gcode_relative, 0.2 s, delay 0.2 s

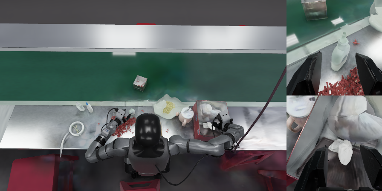R 178 -418 174, 57 22 -79, 35 -93 -1, 44. L 265 140 81, 77 -51 -38, -56 -83 0, 45. Camera -183 35 1167, 47 0 -88, 2 -100 1

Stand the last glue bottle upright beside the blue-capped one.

T1 G91 G1 X0.0 Y0.0 Z0.0 A0.0 B0.0 C0.0 S44.9
T2 G91 G1 X0.4 Y0.4 Z0.2 A-0.1 B0.0 C0.1 S46.2
